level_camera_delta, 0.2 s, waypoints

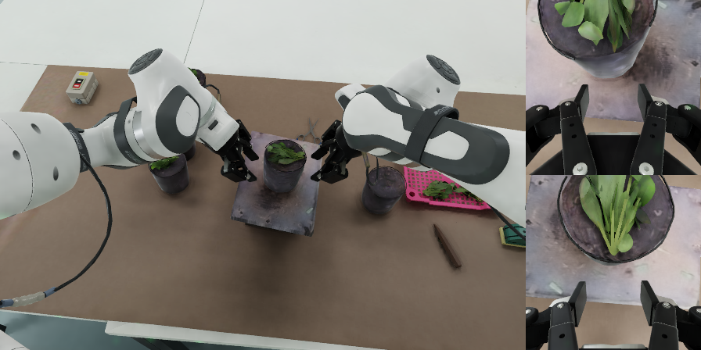R 116 703 481, -48 88 6, 10 -1 99, 56. L -29 710 485, 48 87 -3, -9 1 -100, 55. Camera 864, -1 84 55, 100 1 0

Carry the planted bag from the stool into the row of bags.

R484507500499497502501 L510502508498499498501
